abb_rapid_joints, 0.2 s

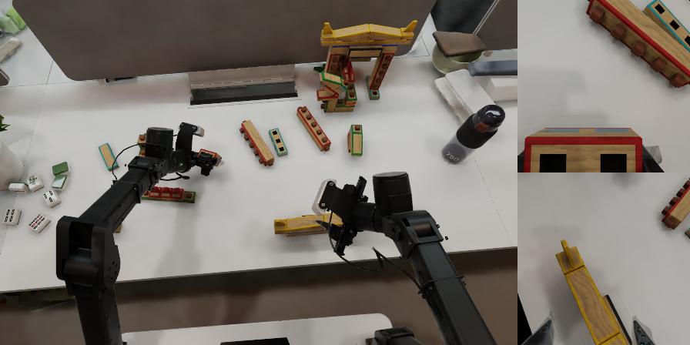R joints 4 71 60 -45 -34 -51, 297 -183 180, 40 59 -71, 88 -45 12, 49. L joints -13 125 94 -17 27 2, 528 104 64, 44 -58 -68, -52 -79 34, 63. Camera 39 -28 903, 46 -1 -89, -7 -100 -2
T_ROB_R: MoveAbsJ [4.5,71.5,59.7,-45.2,-34.1,-50.9], vmax, fine, tool0;
T_ROB_R: g_MoveTo 49.5;
T_ROB_L: MoveAbsJ [-12.8,125.3,93.8,-17.0,27.1,2.2], vmax, fine, tool0;
T_ROB_L: g_MoveTo 63.2;

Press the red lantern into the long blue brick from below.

T_ROB_R: MoveAbsJ [4.4,64.8,49.2,-22.6,-46.4,-33.4], vmax, fine, tool0;
T_ROB_R: g_MoveTo 49.8;
T_ROB_L: MoveAbsJ [-17.6,121.9,84.9,2.3,35.0,-21.6], vmax, fine, tool0;
T_ROB_L: g_MoveTo 51.9;
